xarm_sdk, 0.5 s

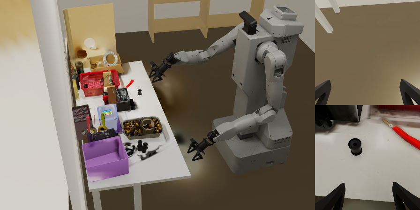R 740 -184 93, 74 1 -67, 1 -100 0, 64. L 591 273 -312, 78 4 -62, -3 -99 -11, 89. Base. Camera 1447 2146 1708, -24 -76 -61, -95 31 0
right.set_servo_cartesian([739.9, -183.7, 93.2, -179.7, -48.1, 0.3])
right.set_gripper_position(606)
left.set_servo_cartesian([590.9, 272.9, -311.9, -169.9, -50.8, -9.8])
left.set_gripper_position(841)
base.move(0.0, 0.0, 0.0)

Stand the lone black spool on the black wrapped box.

right.set_gripper_position(609)
left.set_servo_cartesian([590.7, 272.9, -312.1, -169.9, -50.8, -9.7])
base.move(21.2, -0.1, 1.9)
